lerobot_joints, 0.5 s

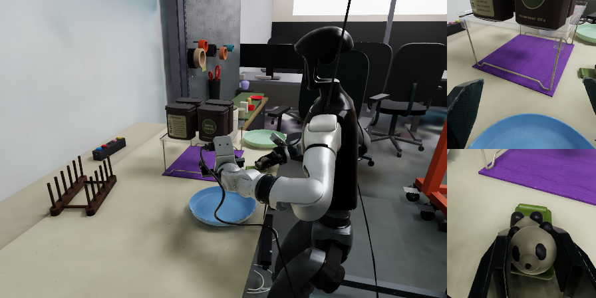R joints 29 -20 -10 -25 13 8 35, 208 -153 22, 81 47 -34, 50 -87 -1, 30. L joints -3 66 -6 -20 -56 2 -35, 277 106 139, 51 -84 -18, -86 -52 2, 85. Camera -10 859 506, 31 -87 -38, -94 -34 0
{"right_j1.pos": 28.9, "right_j2.pos": -19.7, "right_j3.pos": -9.6, "right_j4.pos": -25.1, "right_j5.pos": 13.1, "right_j6.pos": 7.5, "right_j7.pos": 34.5, "right_grip.pos": 36, "left_j1.pos": -3.4, "left_j2.pos": 66.1, "left_j3.pos": -6.4, "left_j4.pos": -20.4, "left_j5.pos": -56.3, "left_j6.pos": 2.2, "left_j7.pos": -34.9, "left_grip.pos": 99}

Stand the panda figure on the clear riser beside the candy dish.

{"right_j1.pos": 30.2, "right_j2.pos": -21.8, "right_j3.pos": -12.9, "right_j4.pos": -33.6, "right_j5.pos": 17.2, "right_j6.pos": 15.4, "right_j7.pos": 34.6, "right_grip.pos": 27, "left_j1.pos": -3.5, "left_j2.pos": 66.1, "left_j3.pos": -6.4, "left_j4.pos": -20.4, "left_j5.pos": -56.3, "left_j6.pos": 2.2, "left_j7.pos": -34.9, "left_grip.pos": 100}
